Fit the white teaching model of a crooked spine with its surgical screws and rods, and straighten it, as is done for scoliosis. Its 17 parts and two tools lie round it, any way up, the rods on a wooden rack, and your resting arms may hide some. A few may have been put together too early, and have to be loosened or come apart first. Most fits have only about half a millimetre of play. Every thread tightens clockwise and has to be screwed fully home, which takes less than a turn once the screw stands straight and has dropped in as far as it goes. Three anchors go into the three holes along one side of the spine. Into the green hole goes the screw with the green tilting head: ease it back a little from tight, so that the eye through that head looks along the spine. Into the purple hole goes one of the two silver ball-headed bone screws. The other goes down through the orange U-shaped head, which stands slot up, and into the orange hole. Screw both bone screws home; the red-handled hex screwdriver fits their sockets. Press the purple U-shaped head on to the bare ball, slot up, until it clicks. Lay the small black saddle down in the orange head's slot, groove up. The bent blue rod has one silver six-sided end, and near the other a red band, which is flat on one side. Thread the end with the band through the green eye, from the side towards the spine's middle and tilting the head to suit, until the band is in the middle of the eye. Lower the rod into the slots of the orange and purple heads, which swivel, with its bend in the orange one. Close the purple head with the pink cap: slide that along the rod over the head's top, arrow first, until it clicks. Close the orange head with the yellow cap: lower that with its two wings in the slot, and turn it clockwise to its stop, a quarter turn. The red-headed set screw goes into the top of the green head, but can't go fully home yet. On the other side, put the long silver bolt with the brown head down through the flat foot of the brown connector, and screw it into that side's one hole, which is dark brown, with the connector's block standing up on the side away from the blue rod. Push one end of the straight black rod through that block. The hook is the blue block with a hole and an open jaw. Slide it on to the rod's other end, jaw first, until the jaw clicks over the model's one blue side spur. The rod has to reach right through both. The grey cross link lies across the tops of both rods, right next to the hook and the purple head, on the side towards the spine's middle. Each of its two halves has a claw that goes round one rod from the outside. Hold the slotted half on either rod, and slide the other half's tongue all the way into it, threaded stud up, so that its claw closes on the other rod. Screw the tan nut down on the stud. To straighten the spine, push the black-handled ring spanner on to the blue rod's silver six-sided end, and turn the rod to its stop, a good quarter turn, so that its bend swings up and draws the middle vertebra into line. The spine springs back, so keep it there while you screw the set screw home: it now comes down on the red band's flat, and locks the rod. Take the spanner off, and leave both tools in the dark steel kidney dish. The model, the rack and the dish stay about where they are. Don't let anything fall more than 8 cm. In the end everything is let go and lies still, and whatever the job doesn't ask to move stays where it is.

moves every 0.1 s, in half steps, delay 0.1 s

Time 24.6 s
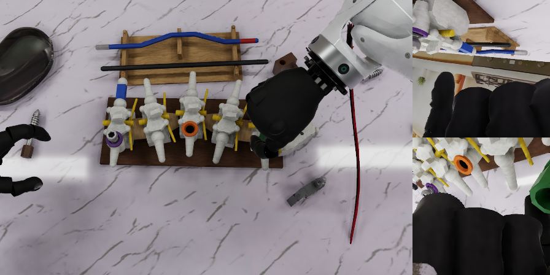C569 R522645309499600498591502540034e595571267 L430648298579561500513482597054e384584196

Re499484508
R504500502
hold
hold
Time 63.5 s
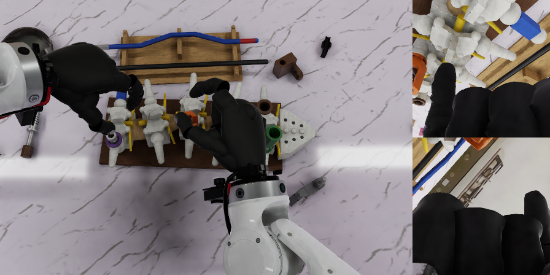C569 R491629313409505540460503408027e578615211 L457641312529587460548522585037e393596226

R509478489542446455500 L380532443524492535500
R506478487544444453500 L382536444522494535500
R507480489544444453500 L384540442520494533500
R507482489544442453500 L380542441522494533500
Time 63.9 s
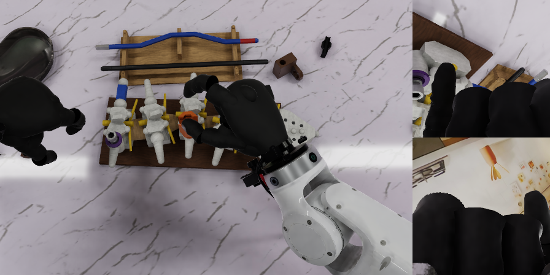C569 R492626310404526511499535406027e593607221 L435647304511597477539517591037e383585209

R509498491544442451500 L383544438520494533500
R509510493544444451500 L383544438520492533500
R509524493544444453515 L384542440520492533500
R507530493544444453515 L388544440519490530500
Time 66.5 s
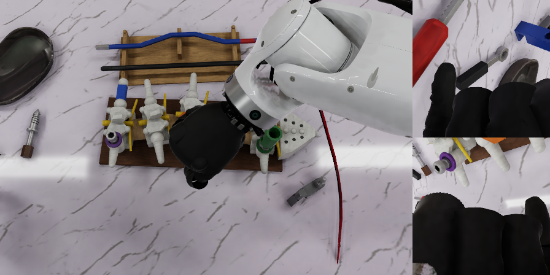C569 R496644300502599512591493540041e589574269 L391664288467594507523501597037e383573185

L512524520
L503526508
L500526502
L500526502
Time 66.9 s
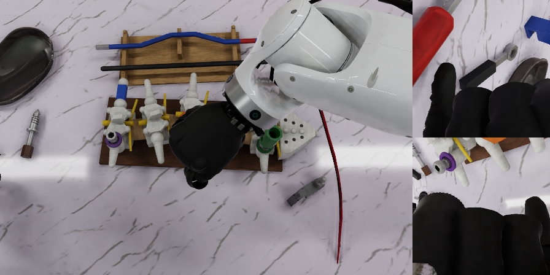C569 R496644300502599512591493540041e589574269 L392670291467594506523502597037e384578189

L500514502
L500506500
L502500500500500498472
L502500498500500498472
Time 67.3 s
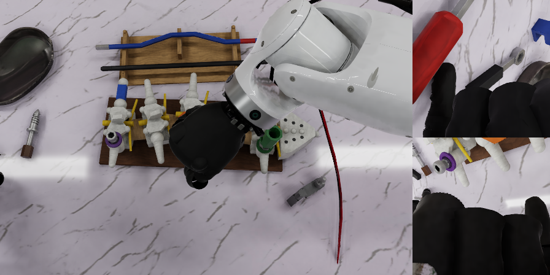C569 R496644300502599512591493540041e589574269 L392672291467594506523501597028e384580189

L500500498500500500492
L500500500500500500492
L500500500500498500492
hold
hold
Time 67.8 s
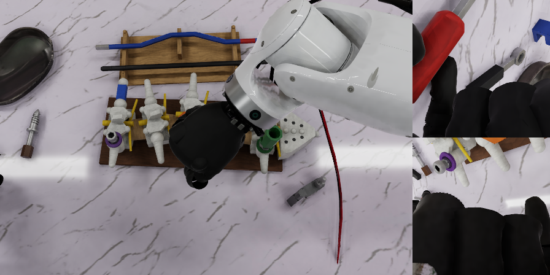C569 R496644300502599512591493540041e589574269 L392672291467594506523501597020e384579189

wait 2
L502478500
L502456500
L510452499500522500490
L519462492500542500490
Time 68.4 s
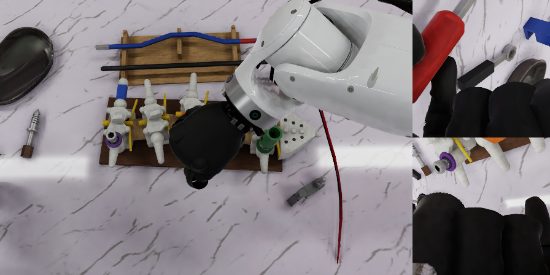C569 R496644300502599512591493540041e589574269 L393667291468594507525501597020e383576189

L526482483500562502490
L535496480500576502490
L531506477498580504490
L529506479498580504490
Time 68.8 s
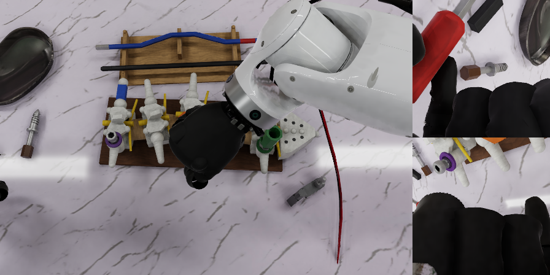C569 R496644300502599512591493540041e589574269 L401663288475594522567500575020e377565194

L530506481500580502490
L532506482500580502490
L530506485500580504490
L531502492502580502490
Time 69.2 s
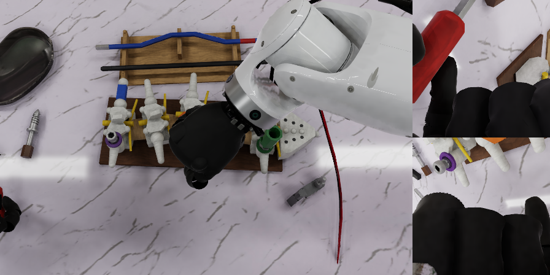C569 R496644300502599512591493540041e589574269 L410664282493595532599502516020e374563209

L532498504504566498490
L529498510504554498490
L521508507502542498490
L517514506502532498490
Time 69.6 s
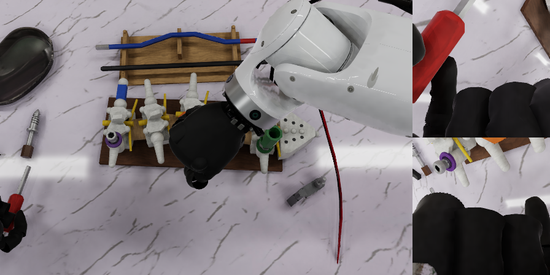C569 R496644300502599512591493540041e589574269 L415665280506594533597501476020e377573213

L511520505502516500490e509522527
L505524505500506500490e505510523
L498528498
L498526500
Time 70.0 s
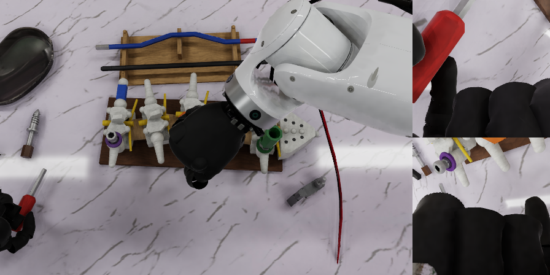C569 R496644300502599512591493540041e589574269 L417670281511594532594501465020e379579217

L500514500
L500506500
hold
Le497492506
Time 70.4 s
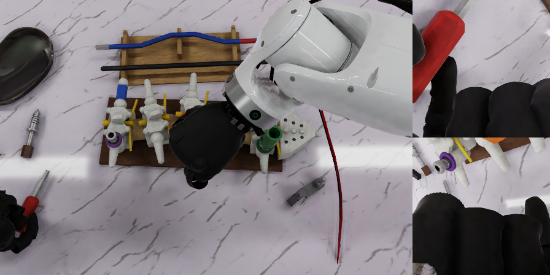C569 R496644300502599512591493540041e589574269 L417672281511594532594501466020e380580218

Le497492506
L494500499
L496500500
hold
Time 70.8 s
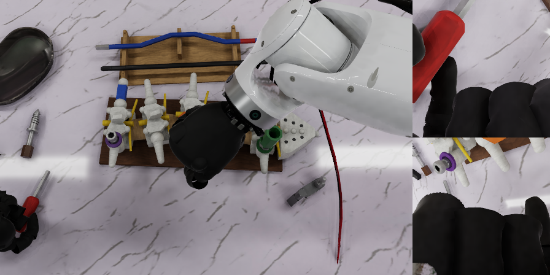C569 R496644300502599512591493540041e589574269 L417672281511594532594501465020e380580219

hold
L500500500500500500519
L500500500500500500519
L500500500500500500512
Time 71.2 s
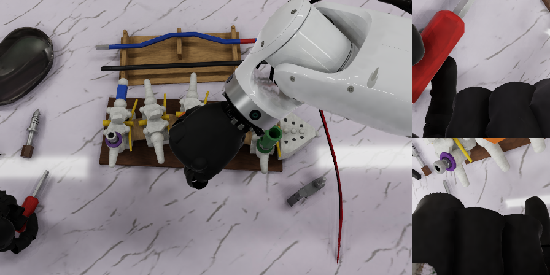C569 R496644300502599512591493540041e589574269 L417672281511594532594501465025e380580219

hold
hold
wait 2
L498478498
L499456494
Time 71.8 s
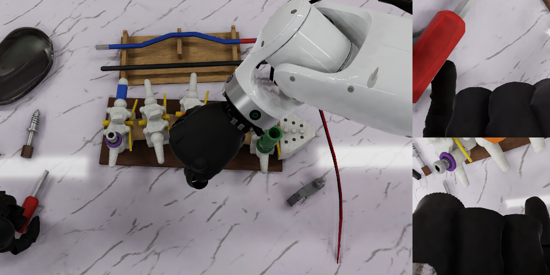C569 R496644300502599512591493540041e589574269 L417671280511594532594501466031e379578218

L499454492494480501500
L501466490483460504500
L500486482471442503500
L504498484468428500500
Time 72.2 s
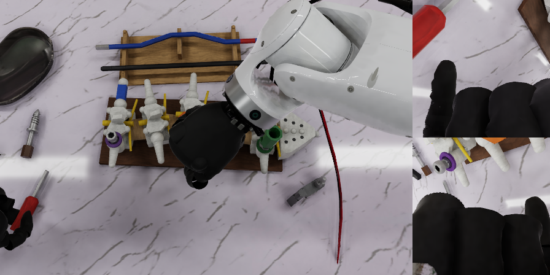C569 R496644300502599512591493540041e589574269 L416663281503596526599500488031e375567216

L502506480464422498500e487430507
L507506479465422492500
L505508474465422486500
L507508477468422482500
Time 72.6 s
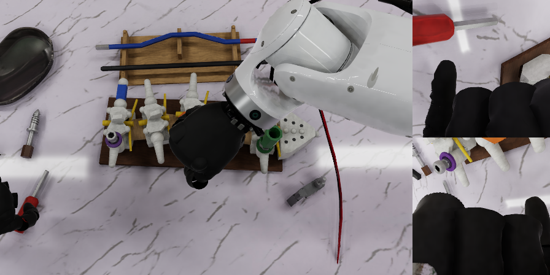C569 R496644300502599512591493540041e589574269 L417663281500600503589498546031e372555217

L507508479472422479500
L508506481477422473500
L509506479481420470500
L508506481486420468500
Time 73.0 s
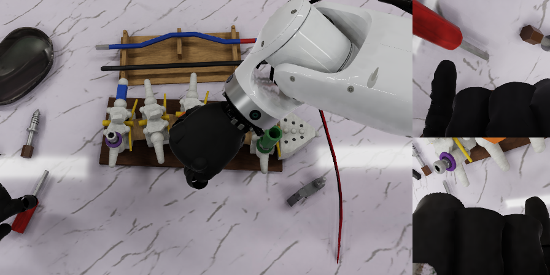C569 R496644300502599512591493540041e589574269 L417663279521597492545498589031e372550218

L513506479492420465500
L514506484496420465500
L516506482502420464500
L516502486508420465500
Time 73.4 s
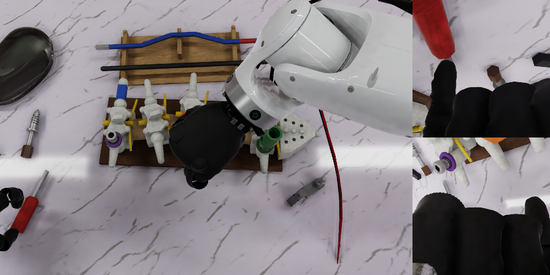C569 R496644300502599512591493540041e589574269 L416664278544589509485497599031e373555215

L516506484514420467500
L515504490518418468500
L515502492521420472500
L513500495525424477500
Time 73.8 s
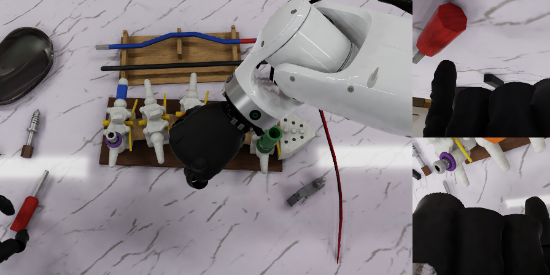C569 R496644300502599512591493540041e589574269 L418665276545573551427497568031e380574201

L508502497522436483500
L504502497520446488500e599590411
L500500498515460494500e591566426
L495504493509468495500
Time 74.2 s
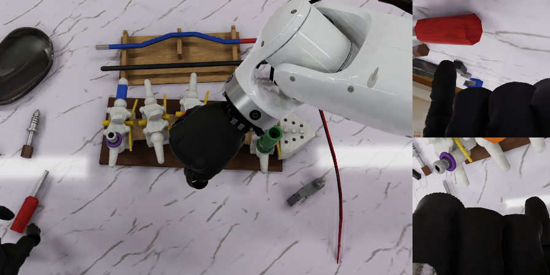C569 R496644300502599512591493540041e589574269 L420665275529562573408497538031e393590187

L494502499504484498500
hold
L496498502
hold
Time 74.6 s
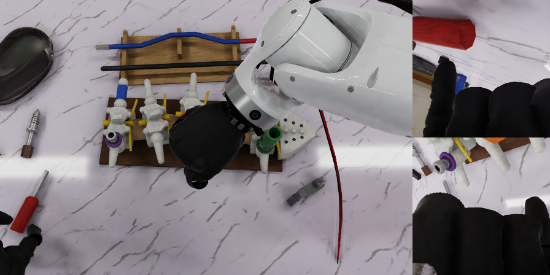C569 R496644300502599512591493540042e589574269 L419665275522560577404498529031e399595182

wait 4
L489510509494506499500
L480518520488514499500
L479520524492512501500
L490522519496506502500e508508499
L499524510e524516489
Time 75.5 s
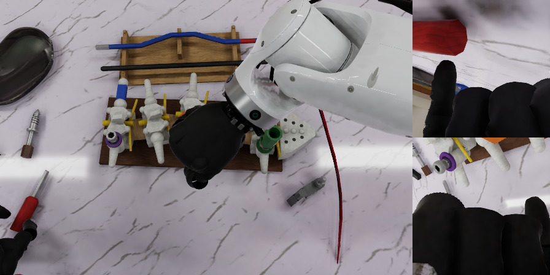C569 R496644300502599512591493540042e589574269 L416669278527564572406500535031e396593185

L498522504
L500516504
L503512506
L504508502
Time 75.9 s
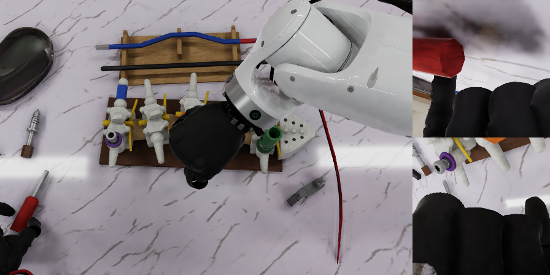C569 R496644300502599512591493540042e589574269 L416672279527564572406500535031e399596184

L502504500e509504493
L502502500500502500474e507502493
L498502498500500500474
L496504498498498500488
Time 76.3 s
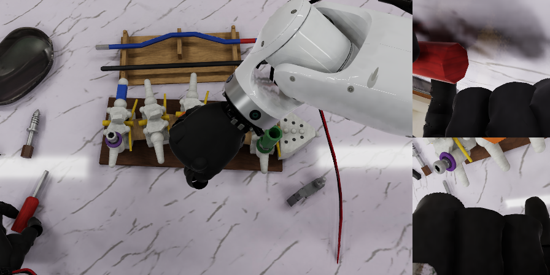C569 R496644300502599512591493540042e589574269 L417673280528564572407500536021e400597184

L498504498498500500491
L498504498498500500491
L498504498498500500491
L498504498
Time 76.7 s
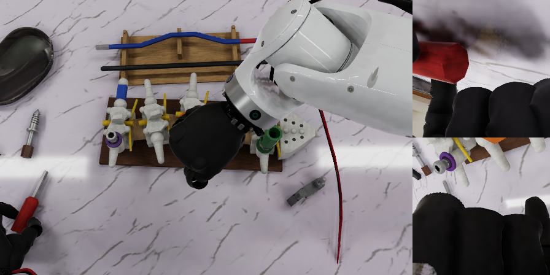C569 R496644300502599512591493540042e589574269 L416673280528564572407500535021e400596184

L498504498
L498504498
L498504498
L498504498
L498504498
L498504498
L498504498
L498504498
L498504498
L498504498
L498504498
L498504498
L498482498
L498458498
L507440507497512510490
L513436512494524517490
L524444519488544531490
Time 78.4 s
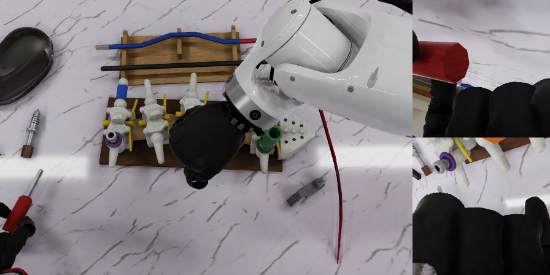C569 R496644300502599512591493540042e589574269 L416665279527568568408497540021e395591184

L534452522481558540490
L539450529476564546490
L544444533478566548490
L552434536476562551490e489472493
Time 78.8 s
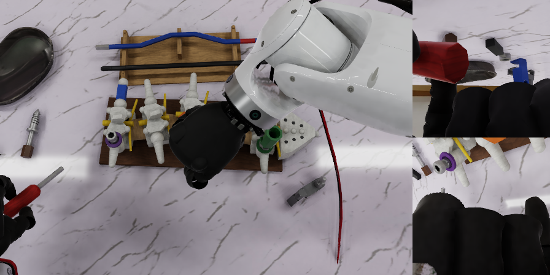C569 R496644300502599512591493540042e589574269 L424655285530584545438482577021e381579196

L552424538470566563490e466448550
L562392558469572575490e456442597
L574366573472574581490e467464611
L583350582473568587490e499526607
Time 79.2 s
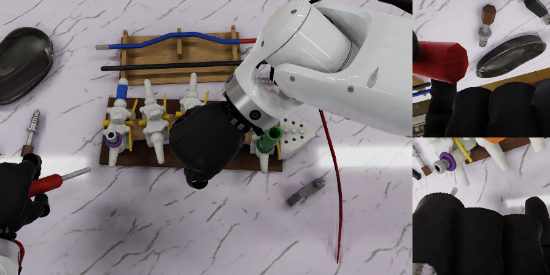C569 R496644300502599512591493540042e589574269 L433649289523594526465483592021e379576200

L582338590476560596490e537588613
L575350598483550613490e588646637
L572364605491542624490e633668669
L559392600498534617490e641644668
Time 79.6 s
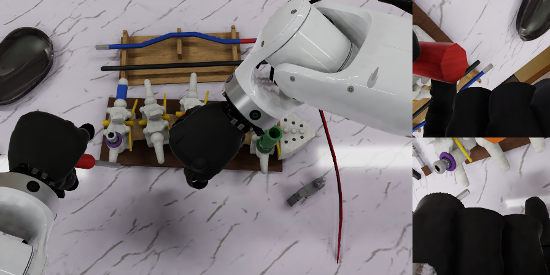C569 R496644300502599512591493540042e589574269 L448638297493600506503495600021e384586213

L554420589504528599490e635604649
L547452560504520565490e597556598
L537490527500512532490
L511502507498504514490
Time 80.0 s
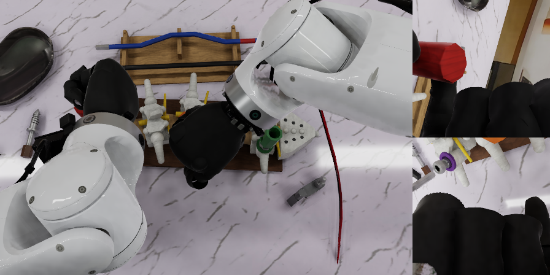C569 R496644300502599512591493540042e589574269 L457628310441580510521503598021e404604234

L506500503
L500496502
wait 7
L502500500500510500490
L502500500500520500490
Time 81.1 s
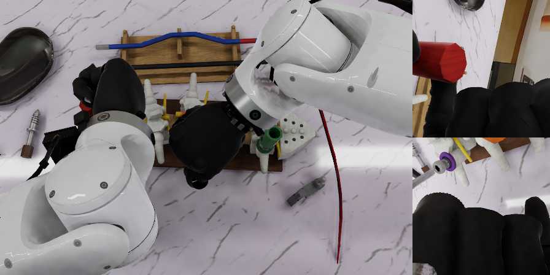C569 R496644300502599512591493540042e589574269 L457628311440579511523504597020e405604236

L498502500500522502490
L496502500500524502490
L498502498500524502490
L496502498500522502490e464474482
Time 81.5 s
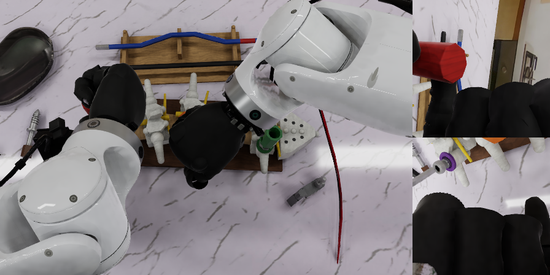C569 R496644300502599512591493540042e589574269 L458628311442579521538504592020e398599234

L498502500500524502490
L496502500498524502490
L494502499500522502490
L496500502500522502490
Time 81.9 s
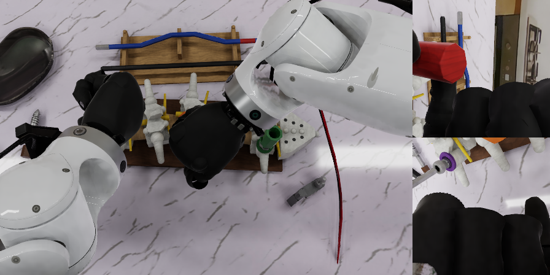C569 R496644300502599512591493540042e589574269 L458628311447579532556504583020e390592230

L496502500500522502490
L496500502500520502490
L496500502500510502490
L496498502
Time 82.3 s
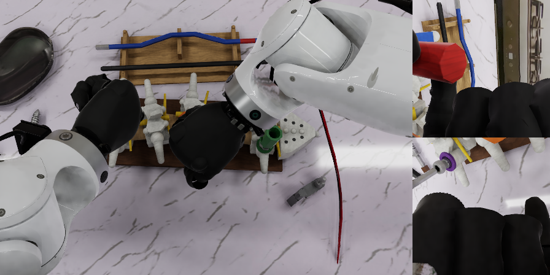C569 R496644300502599512591493540042e589574269 L458628311450578538566506575020e385586229

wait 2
L498502500
L498506500
L500510500
L498512500
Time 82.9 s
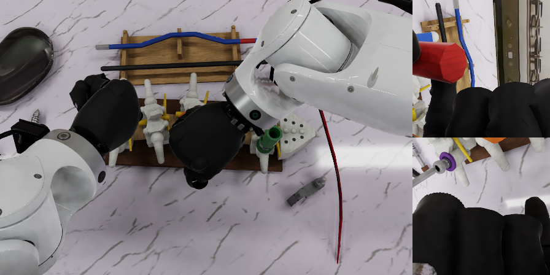C569 R496644300502599512591493540042e589574269 L458628311450578538566505575020e385586229

L500510498
L500506498
L500506498
L500504498
L500504498
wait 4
L500496500
L500490500
L500492500
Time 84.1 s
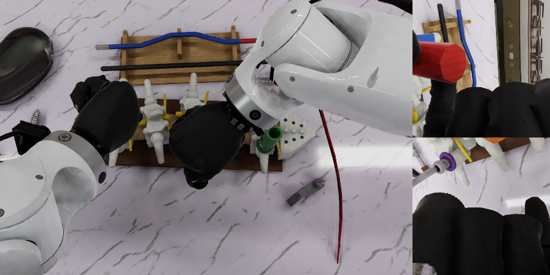C569 R496644300502599512591493540042e589574269 L458630311450578538566506575020e385586229

L500490502
L500492504
L500492504
L498492504
L498492504
L500494502
hold
